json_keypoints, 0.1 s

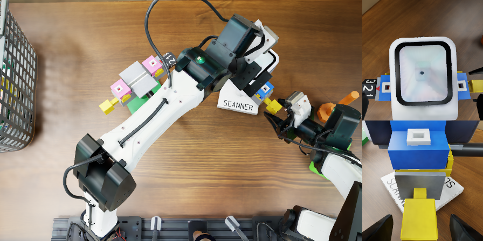R 321 -223 96, 69 59 -43, 65 -76 2, 55. L 391 -124 241, 45 -53 -72, -78 -63 -3, 102. Camera 30 32 906, 30 1 -95, 0 -100 -1
{"right": {"points": [238.2, -293.2, 146.6, 296.5, -194.5, 94.7, 345.7, -251.4, 96.4]}, "left": {"points": [336.8, -61.1, 327.5, 343.9, -162.8, 239.5, 438.7, -85.7, 242.9]}}

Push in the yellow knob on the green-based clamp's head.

{"right": {"points": [233.7, -296.5, 152.3, 291.8, -196.6, 102.3, 341.6, -254.2, 103.0]}, "left": {"points": [324.2, -25.3, 342.1, 332.8, -125.9, 252.8, 427.8, -48.7, 259.2]}}
